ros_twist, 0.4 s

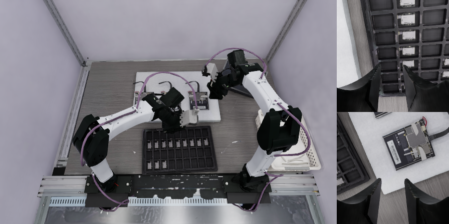R 376 -167 178, 24 61 -75, 93 -37 0, 32. L 228 10 114, 3 -45 -89, -100 1 -4, 33. Camera -168 15 963, 50 2 -87, 0 -100 -2

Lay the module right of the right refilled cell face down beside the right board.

right_twist: {linear: {x: 0.008, y: -0.008, z: 0.005}, angular: {x: 0.02, y: 0.01, z: -0.03}}
right_gripper: {position: 0.032}
left_twist: {linear: {x: -0.039, y: -0.254, z: -0.046}, angular: {x: 0.05, y: 0.03, z: 0.02}}
left_gripper: {position: 0.032}
